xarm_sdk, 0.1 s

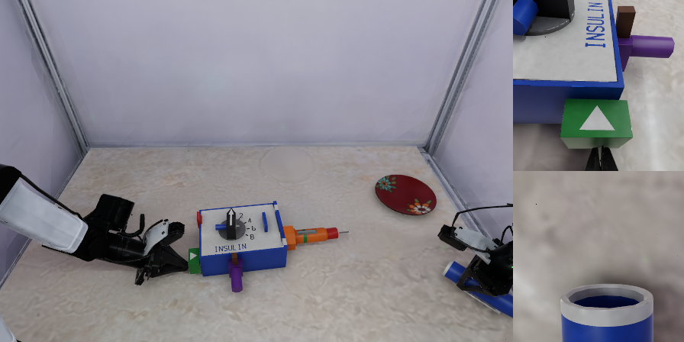R 226 -432 36, 25 24 -94, 68 -73 -1, 40. L 264 173 35, 7 -86 -51, -99 -13 7, 0. Camera -169 10 665, 77 0 -64, 0 -100 0
right.set_servo_cartesian([225.8, -432.0, 36.1, -179.6, -20.0, 43.0])
right.set_gripper_position(357)
left.set_servo_cartesian([263.7, 172.5, 34.7, 171.8, -58.9, -75.7])
left.set_gripper_position(0)

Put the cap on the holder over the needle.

right.set_servo_cartesian([238.2, -412.8, 77.8, -180.7, -20.7, 49.5])
right.set_gripper_position(312)
left.set_servo_cartesian([263.5, 172.6, 34.6, 171.8, -58.8, -75.6])
